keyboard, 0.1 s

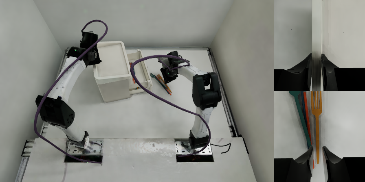R 205 899 596, -19 91 36, 88 0 48, 16. L -239 688 591, -18 70 69, 97 0 25, 15. Camera 950, 0 87 50, 100 0 0

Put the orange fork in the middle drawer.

R> f2 L> a1 x15
